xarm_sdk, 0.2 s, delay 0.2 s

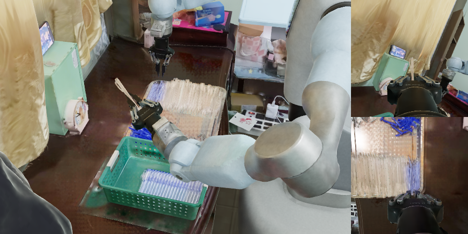R 527 -208 64, 4 0 -100, 100 1 4, 13. L 522 168 240, 73 -68 4, -65 -66 38, 9. Camera 183 1083 954, 17 -76 -63, -98 -22 0
right.set_servo_cartesian([526.7, -208.3, 63.7, 177.5, 0.2, 90.5])
right.set_gripper_position(106)
left.set_servo_cartesian([522.4, 168.3, 240.1, 83.2, -67.7, 53.0])
left.set_gripper_position(73)

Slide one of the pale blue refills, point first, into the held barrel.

right.set_servo_cartesian([531.7, -214.4, 54.2, 179.1, 0.4, 87.6])
right.set_gripper_position(115)
left.set_servo_cartesian([522.3, 168.1, 239.9, 83.2, -67.7, 53.0])
left.set_gripper_position(0)
